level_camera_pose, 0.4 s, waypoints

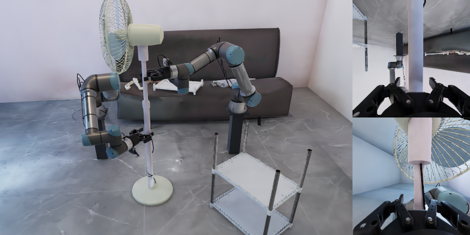R -208 617 1584, -91 0 -42, -42 0 91, 68. L -201 997 1590, 62 0 78, -78 -1 62, 87. Camera 1205, -1 49 87, 100 2 0
R448654646409500458458500591068 L450749648562500578422499562087

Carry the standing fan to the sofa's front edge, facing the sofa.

R447654645409500458458500591068 L451748648562501578422500562087
